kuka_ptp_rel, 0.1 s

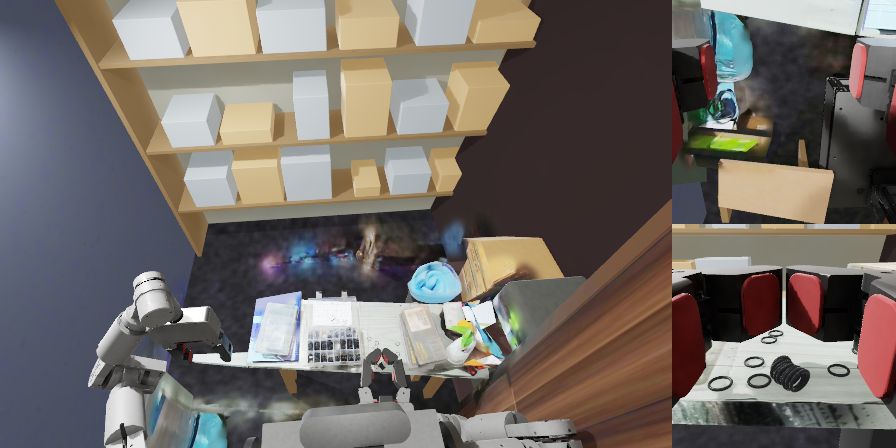R joints -81 109 104 49 -10 -133 -27, 388 -148 51, 100 -9 2, -9 -100 -1, 2. L joints -148 -62 126 -112 -73 133 -65, 376 428 144, -1 0 -100, -4 -100 0, 106. Camera -47 22 1266, 65 -3 -76, -7 -100 -2

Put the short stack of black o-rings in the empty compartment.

R: PTP_REL {A1 0.07, A2 -1.60, A3 -1.47, A4 1.06, A5 -2.12, A6 -0.97, A7 0.24}
R: GRIP(2.1)
